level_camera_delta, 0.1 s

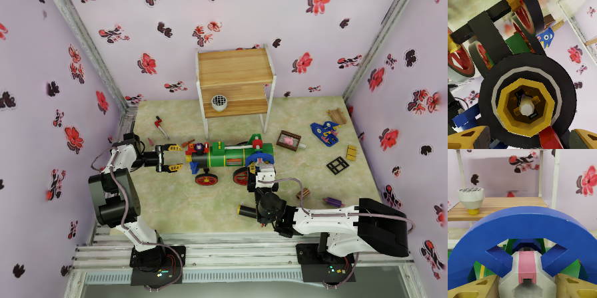R 108 731 386, -2 1 100, 100 -3 2, 34. L -188 798 457, 91 33 24, -2 -56 83, 52. Camera 961, -2 85 53, 100 2 0

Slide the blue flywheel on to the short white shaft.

R500499502500500500466 L500500500500500500499
